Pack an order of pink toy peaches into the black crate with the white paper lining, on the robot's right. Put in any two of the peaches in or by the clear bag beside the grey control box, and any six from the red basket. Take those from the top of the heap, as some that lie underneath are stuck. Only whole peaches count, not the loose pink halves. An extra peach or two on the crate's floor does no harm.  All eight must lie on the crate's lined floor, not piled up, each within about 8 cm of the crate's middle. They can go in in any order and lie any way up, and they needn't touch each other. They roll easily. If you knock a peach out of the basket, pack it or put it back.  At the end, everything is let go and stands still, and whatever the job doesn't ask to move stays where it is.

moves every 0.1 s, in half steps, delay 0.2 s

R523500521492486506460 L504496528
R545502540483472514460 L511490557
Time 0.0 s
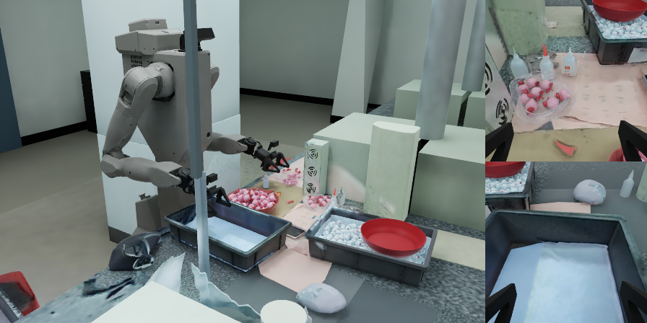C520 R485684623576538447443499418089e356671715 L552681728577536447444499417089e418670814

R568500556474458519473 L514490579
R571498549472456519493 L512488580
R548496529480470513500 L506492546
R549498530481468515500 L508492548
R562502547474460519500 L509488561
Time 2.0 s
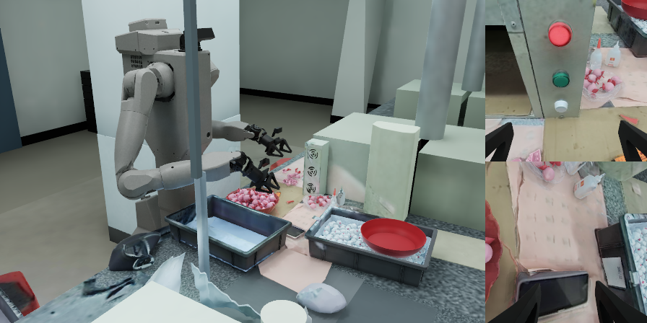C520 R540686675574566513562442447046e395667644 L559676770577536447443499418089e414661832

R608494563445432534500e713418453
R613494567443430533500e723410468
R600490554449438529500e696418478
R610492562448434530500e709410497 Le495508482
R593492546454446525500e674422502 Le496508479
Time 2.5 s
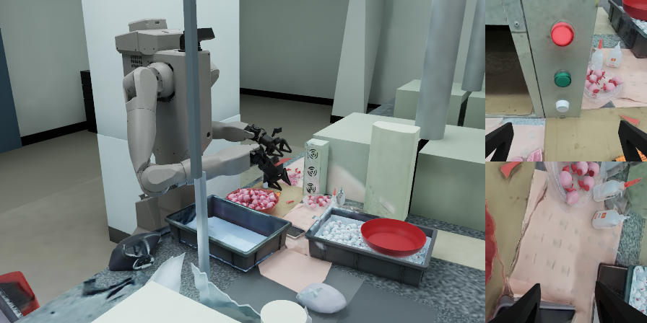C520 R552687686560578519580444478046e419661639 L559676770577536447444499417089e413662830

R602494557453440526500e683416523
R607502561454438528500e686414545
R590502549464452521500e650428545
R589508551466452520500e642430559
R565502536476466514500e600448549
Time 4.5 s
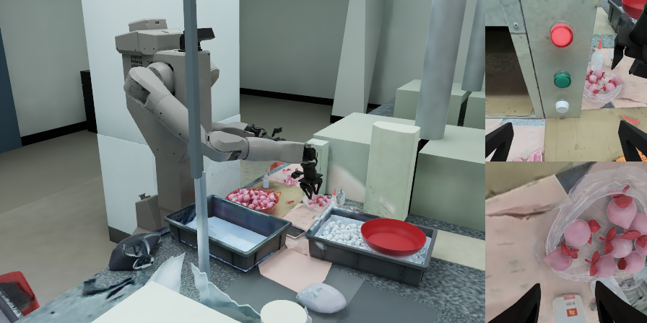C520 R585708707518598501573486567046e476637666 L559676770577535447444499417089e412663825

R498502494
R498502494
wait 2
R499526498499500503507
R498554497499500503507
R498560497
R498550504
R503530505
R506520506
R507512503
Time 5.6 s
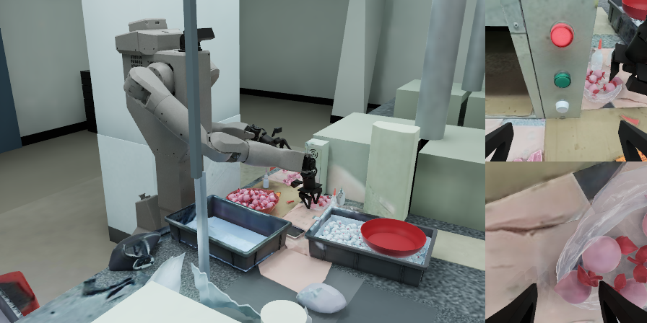C520 R584720706516599501574487566052e476638670 L559676770577535447444499417089e412663825

R504508502
R503502501
R503500501
hold
hold
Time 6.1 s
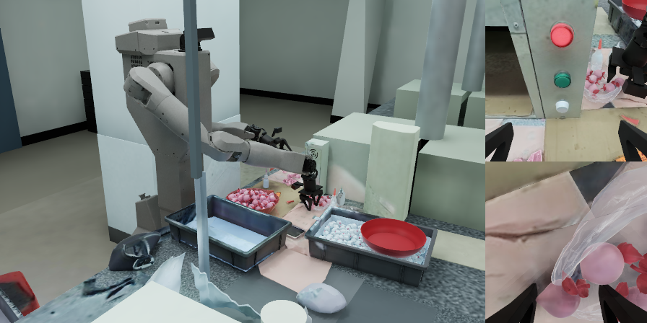C520 R585722706516599501574487567053e477638673 L559676770577535447444499417089e412663825

R498502497
R491502494
R494502494501500502494
R494504494499500503494
R498500494498502501488
R498500497500502500488
R499500498500500500488
R500500500500500500488
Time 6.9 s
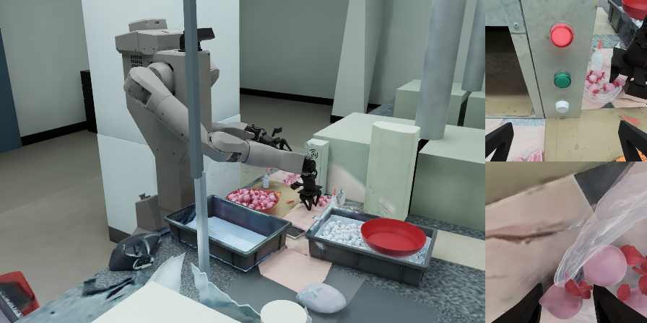C520 R585722706516599501573487567041e477639672 L559676770577535447444499417089e412663825

R499500498500500500494
R500500500500500500494
R502492496500500500494
R506484494500500500504
R504474492
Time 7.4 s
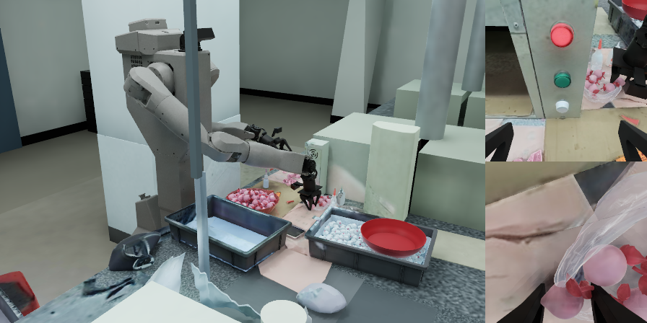C520 R585722706516599501573487567038e477639672 L559676770577535447444499417089e412663825

R505466497
R507460496
R505460497
R504476495
R502490496
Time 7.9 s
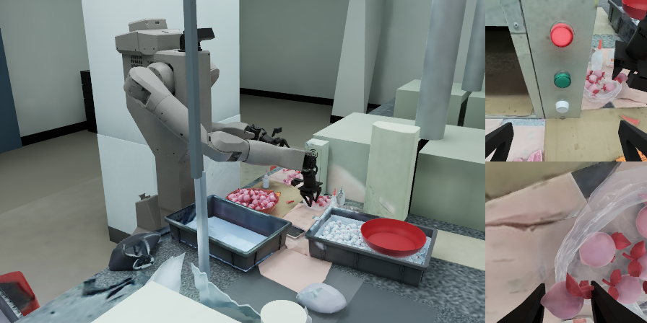C520 R585717706515599501573488567038e477638670 L559676770577535447444499417089e412663825

hold
hold
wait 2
R502478499
R502456499
R497418495
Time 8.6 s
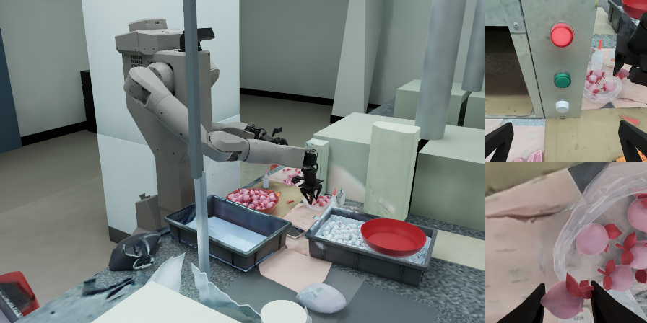C520 R584714705515599501573488567038e477636666 L559676770577535447444499417089e412663825

R493392490500500500500
R467390472
R444402458
R416438438500500500500
R402470431
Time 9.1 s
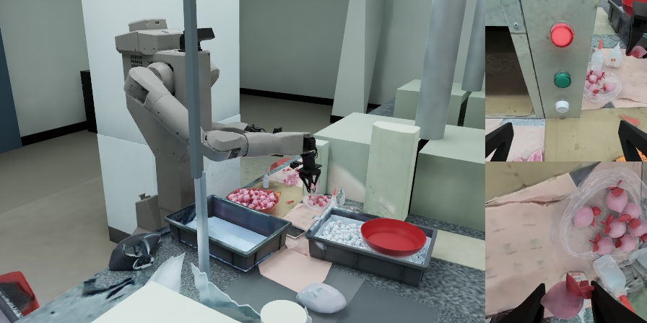C520 R580692704515599501573488567038e474634656 L559676770577535447444499417089e412663825

R395494428499502503500
R391502433e416502405
R390504436501500504500e413496409
R391502433
R394500431
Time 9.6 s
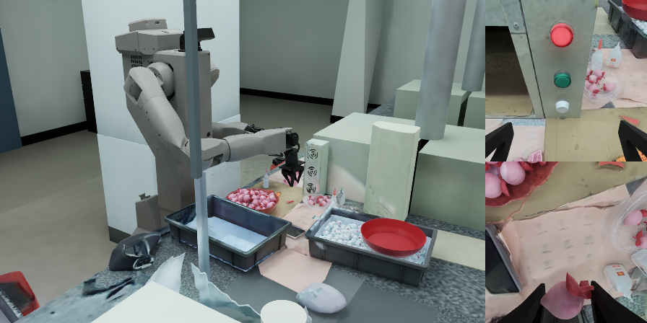C520 R555687689513599502573489567038e455635632 L559676770577535447444499417089e412663825

R393502432
R390506436501502504500e401480426
R390506436e402474431
R397502434
R400496432
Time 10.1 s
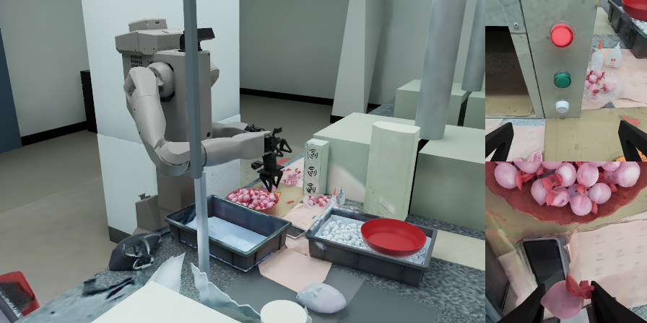C520 R533687676511599502574491567038e435633617 L559676770577535447444499417089e412663825

R397500434499500503500
R392506437
R394506438
R394504438
R393516436
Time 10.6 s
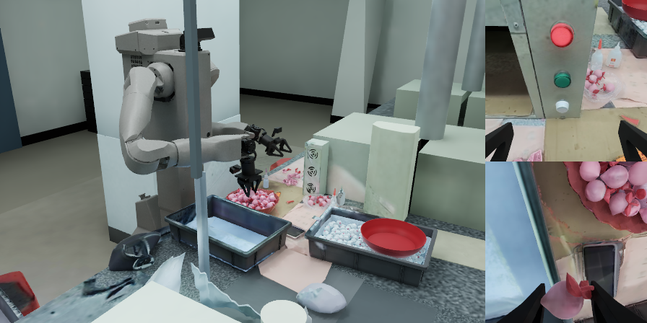C520 R509686661511599501574491566038e411626604 L559676770577535447444499417089e412663825

R390526436499500503500
R394554438
R399578442499502506500
R426602460500502507500
R457612475
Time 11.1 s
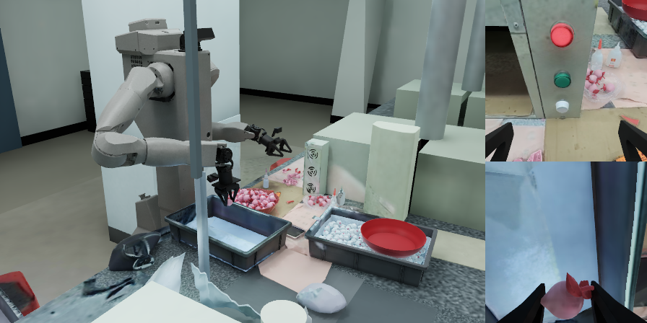C520 R486692647511599502574491567038e387619599 L559676770577535447444499417089e412663825

R487596494
R497576507e506540520
R504552509e507536517
R503540512
R498530511
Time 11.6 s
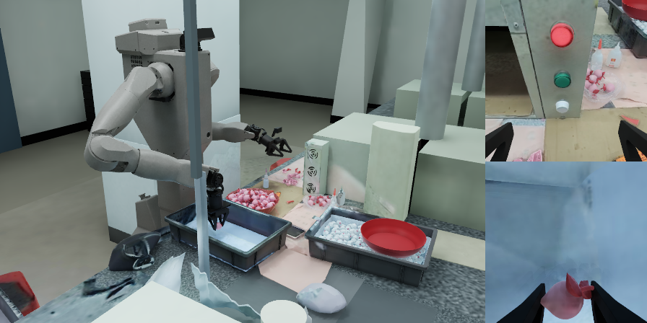C520 R478715641508600500575494565038e380623602 L559676770577535447444499417089e412663825

R502520506
R504514502
R504510502
R503506505501498502514
R502504506501498502512
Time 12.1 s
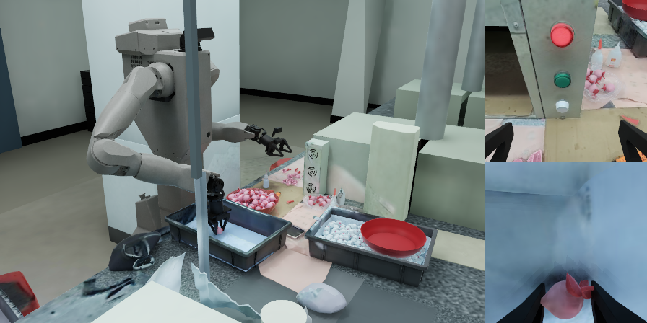C520 R479720642508600501575493566038e380626604 L559676770577535447444499417089e412663825

R502502506500498500508
R501502504
R501502504
hold
hold
hold
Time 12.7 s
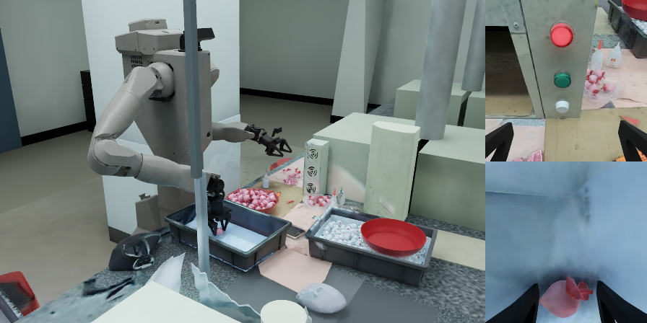C520 R479721643507600502575493566049e381626604 L559676770577535447444499417089e412663825

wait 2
R497474499
R497448499
R502412503501492497500
R512388497497486495500
R536388515497482495500
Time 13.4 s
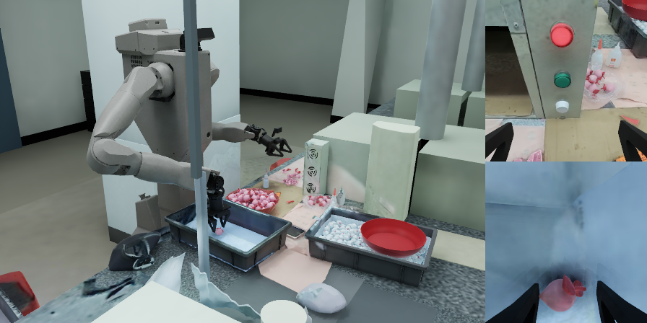C520 R478715645506600502573494568049e381625603 L559676770577535447444499417089e412663825

R556398535497482495500
R580428555498482494500
R592454566500482493500e588544516
R595478571501482494500e596554525
R586498573501482497500
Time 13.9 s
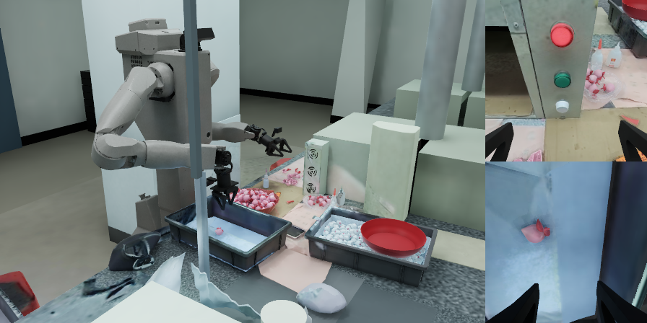C520 R492691652511599500561494579049e391623601 L559676770577535447444499417089e412663825

R583504572499482498500
R590496568498484497500
R598490565498484494500
R595494564498484494500
R589498566498484497500
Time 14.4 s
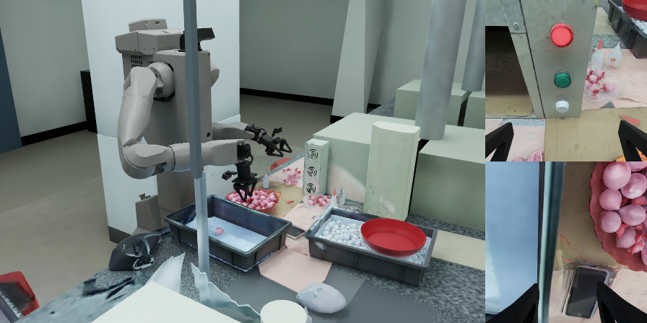C520 R510691667512599501550493586049e412632608 L559676770577535447444499417089e412663825

R589498566498482497500
R592494566498482497500
R593492565498484497500
R592494566499484496500
R591494569499484496500
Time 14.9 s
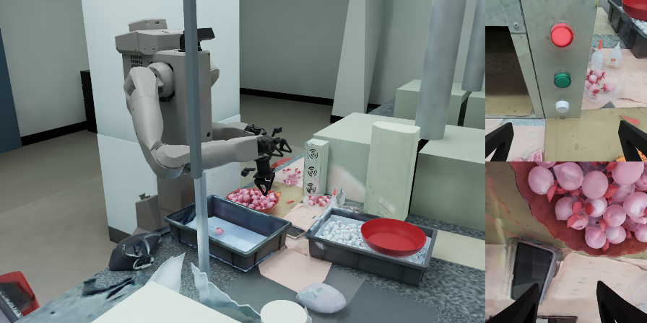C520 R534692683514599500536494593049e437636620 L559676770577535447444499417089e412663825

R590496568498484497500
R590494568498484497500
R590492568499484496500
R590494568499484496500
R591504565498484497500e585464564
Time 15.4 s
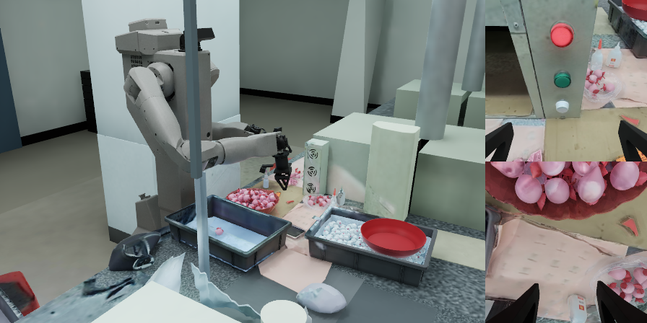C520 R556691699517599502522495597049e458635635 L559676770577535447444499417089e412663825

R592512566498482497500e586456568
R591524555496482493500
R587540548496484493500
R553556532497488499500
R524564522498490501500e529488543
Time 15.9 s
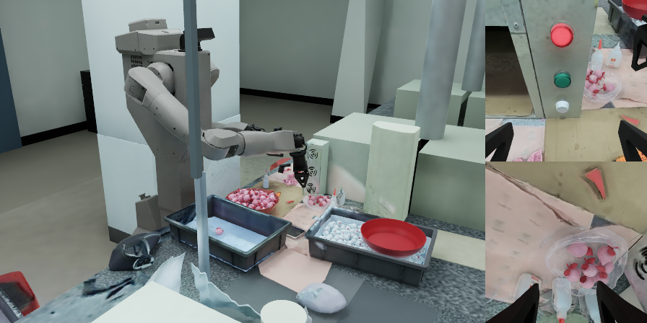C520 R576696711521598502508496600049e474630650 L559676770577535447444499417089e412663825

R512546511e517488522
R514528493
R519508490
R509514496
R504512502
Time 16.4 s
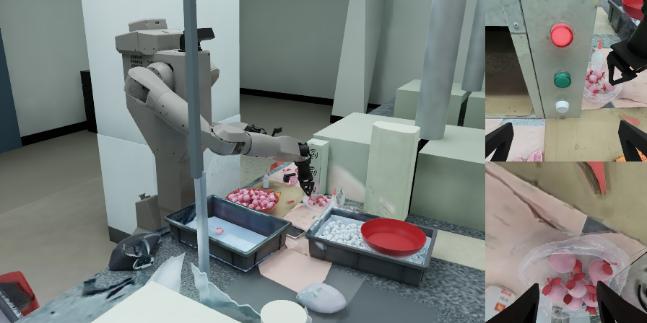C520 R581708716520598502501497600049e480629660 L559676770577535447444499417089e412663825

R502508506
R502504503
hold
hold
hold
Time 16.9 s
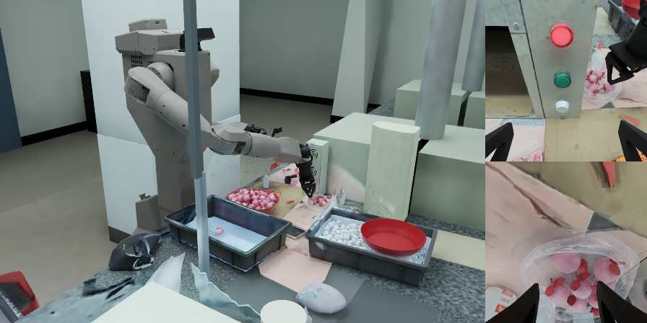C520 R582710715521598502501497600049e480629662 L559676770577535447444499417089e412663825

R506524501
R509548503
R508552504
R504542509
R504526507
R505518504e495516522
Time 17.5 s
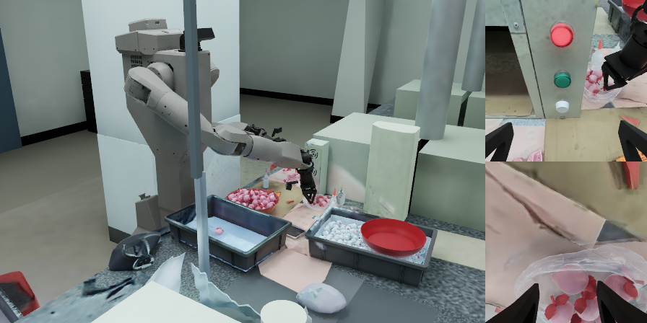C520 R584718715520598502502498600049e481631666 L559676770577535447444499417089e412663825

R504510502e495516518
R500512500
R495512503
hold
hold
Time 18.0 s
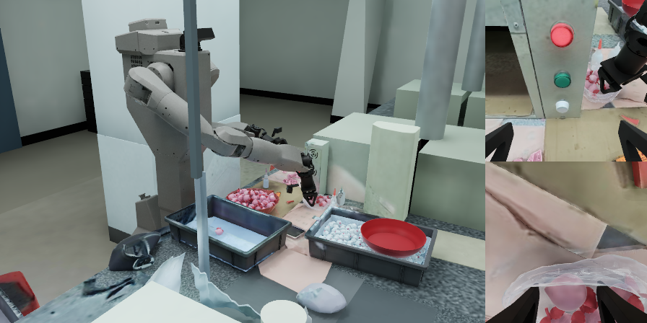C520 R585722716521598502502497600049e480633670 L559676770577535447444499417089e412663825

hold
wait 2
R500498500500500500494
R500498500500500500494
R500500500500500500488
R500500500500500500488
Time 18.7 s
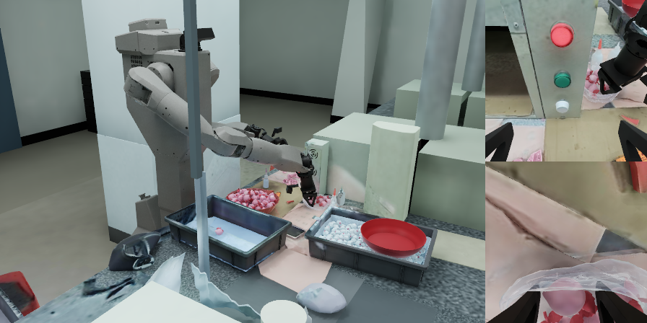C520 R585722716521598502502497600043e480633671 L559676770577535447444499417089e412663825

R500500500500500500488
R500500500500500500494
R500500500500500500494
R503492498500500500494
R508484494500500500504
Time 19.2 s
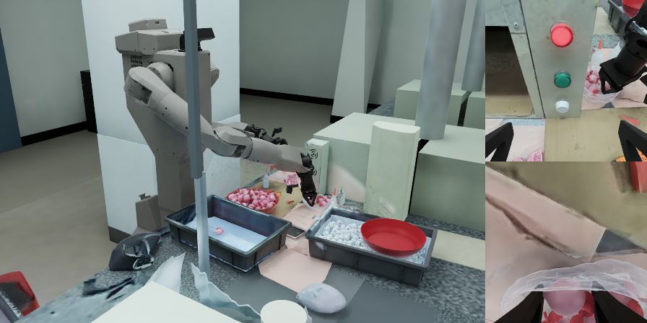C520 R585722716521598502502497600041e480633671 L559676770577535447444499417089e412663825

R508474494
R509464496
R507462500
R505466497
R503482493
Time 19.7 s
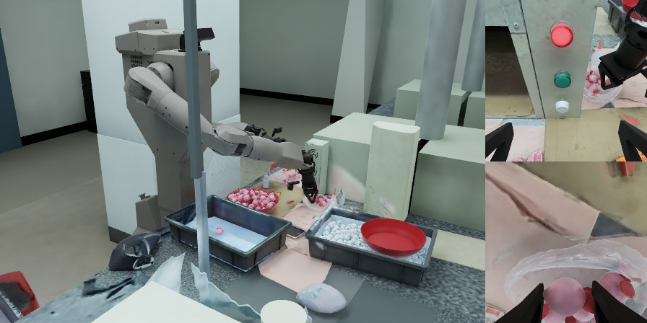C520 R586717717521598502501497600041e481632670 L559676770577535447444499417089e412663825

R502494492
R499500496
R499500496
R499500496
hold
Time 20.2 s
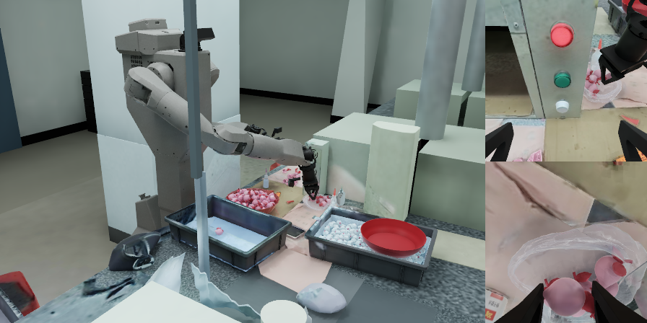C520 R586714716521598502502497600041e481631668 L559676770577535447444499417089e412663825

hold
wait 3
R500478500
R500456500
R495420496501504502500
R491394487501508502500
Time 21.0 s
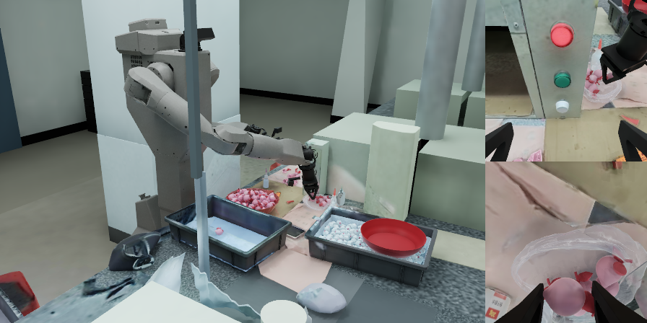C520 R586712716520598502502497600041e481630666 L559676770577535447444499417089e412663825

R466392467503510501500e490452408
R444406448500510500500e478446387
R425436423498510501500
R421458416498512501500
R410490418499512503500
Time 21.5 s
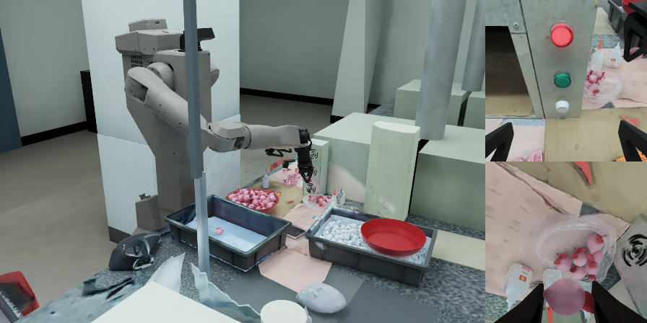C520 R577688712518598503508496600041e478623650 L559676770577535447444499417089e412663825

R404506424501510504500e428494406
R405508429502510503500e426494413
R409502428502510503500
R414498427501510502500
R414500427499512503500
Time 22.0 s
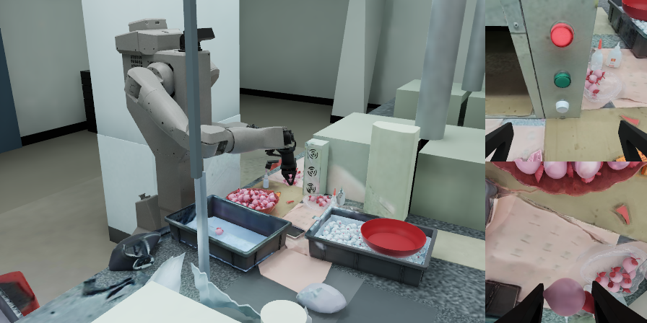C520 R555686695516599502517496598041e462621627 L559676770577535447444499417089e412663825

R410504430501512504500
R407506432502510503500
R408506429502510503500
R409504428501512504500e399502452
R410504430501512504500e398502457
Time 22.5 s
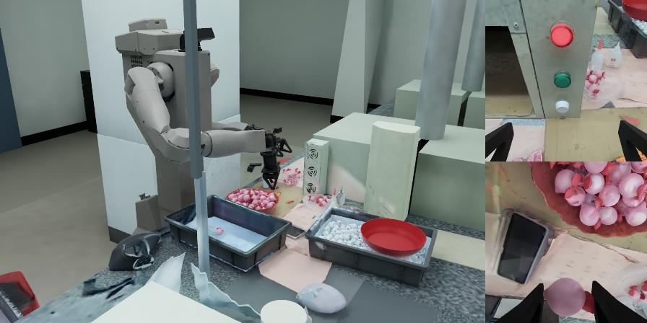C520 R534685678514599501525495597041e442620611 L559676770577535447444499417089e412663825

R407508435502510503500
R404510434502510503500
R408506429499512503500
R410516430499512503500
R410526432502510503500
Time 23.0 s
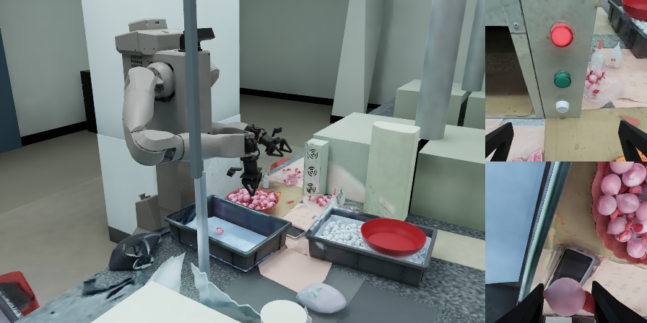C520 R512685662511599501533495594041e417618601 L559676770577535447444499417089e412663825

R411556434501512504500
R415578436501512504500
R435604456502512506500
R457616471502512506500e466544520
R483600489502510503500e491550523
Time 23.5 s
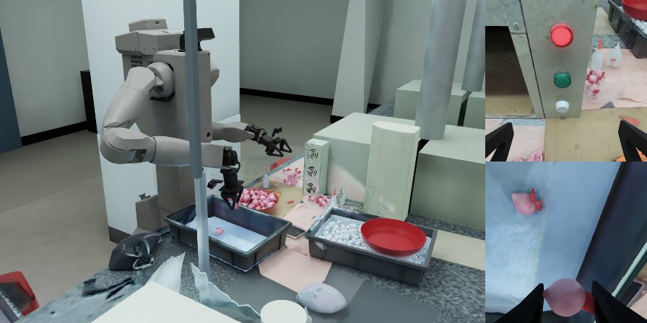C520 R493696647510599501542495591041e395615597 L559676770577535447444499417089e412663825

R493588504502506503500
R498566511
R505542511
R509524506
R504520502
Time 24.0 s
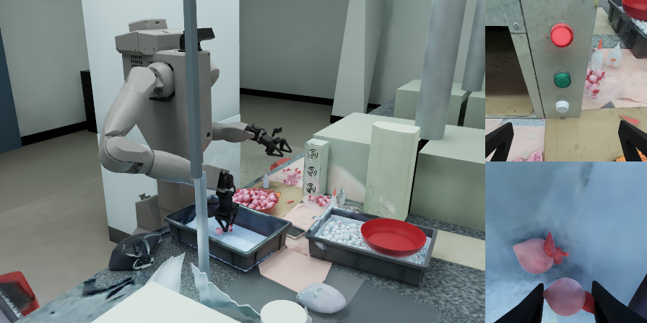C520 R488717644506600501547496588041e392623601 L559676770577535447444499417089e412663825

R504514499
R499514503
R501510504502500499514
R501506504502500499510
R499504503500500500506
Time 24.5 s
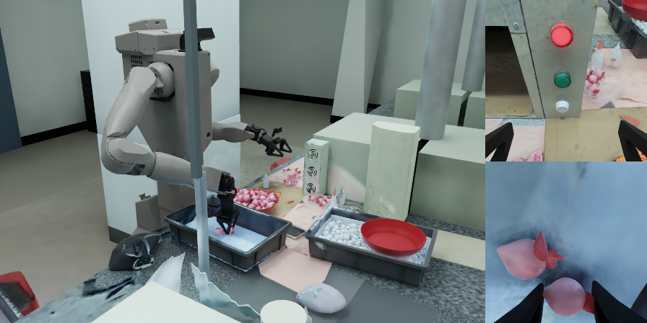C520 R489720644507600502547495588042e393625602 L559676770577535447444499417089e412663825

hold
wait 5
R499476498
R497450499
R497412507502508499494
R504384502501516494494
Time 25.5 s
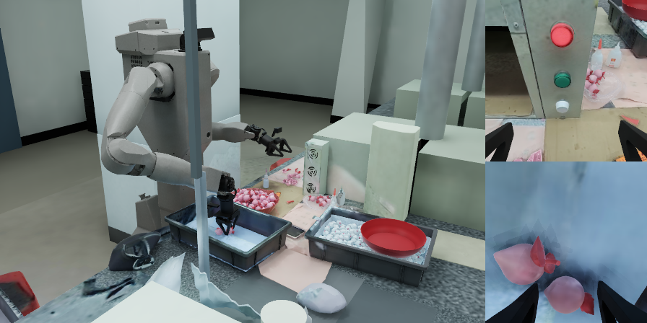C520 R489719645507600502547495588050e393625602 L559676770577535447444499417089e412663825

R511378524500518493494
R511388546501516494500
R520414578502514496500e528516506
R529436598504514495500e550536517
R528470616505512497500
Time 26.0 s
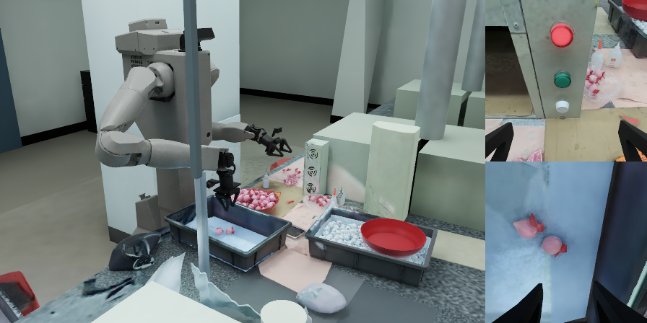C520 R490693650509600500559494580043e392619599 L559676770577535447444499417089e412663825

R524490616506512498500
R531494609505512497500
R532496606503512498500
R533498605503512498500
R534498609502510496500
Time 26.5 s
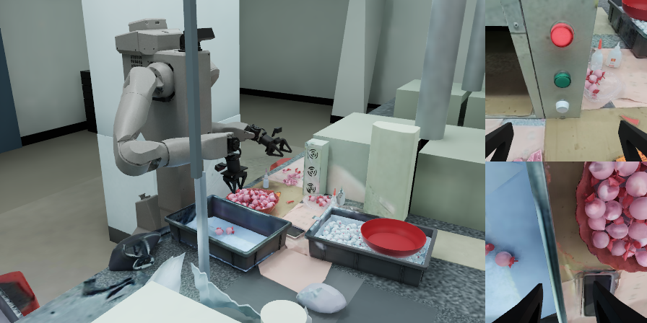C520 R497686675513599501570490571043e407629605 L559676770577535447444499417089e412663825

R533500605502512496500
R531502604503512498500
R527508585503510498500e571516539
R524514568503508498500e560504530
R519516533
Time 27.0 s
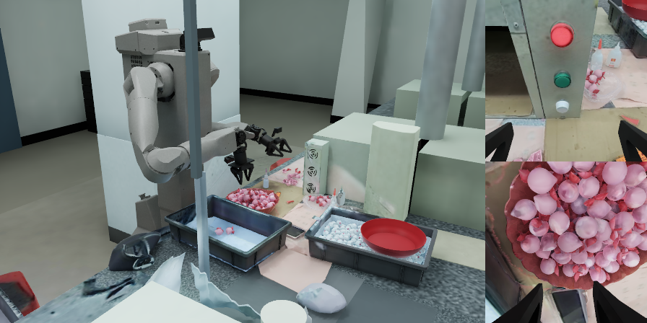C520 R505688703515599502578487561043e426640617 L559676770577535447444499417089e412663825

R520516506
R507520496
R501518497e509488492
R500514500e511484491
R504506495
